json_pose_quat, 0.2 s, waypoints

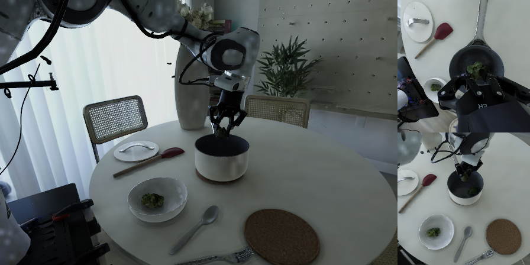R 683 19 165, -14 18 -97, 88 -43 -20, 41. Camera 173 -576 487, 52 76 -39, 82 -57 -1
{"arm": {"position": [0.683, 0.019, 0.165], "rotation": [0.112, -0.845, -0.522, 0.013], "gripper": 0.041}}

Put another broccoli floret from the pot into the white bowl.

{"arm": {"position": [0.609, -0.012, 0.180], "rotation": [0.091, -0.790, -0.607, 0.011], "gripper": 0.001}}
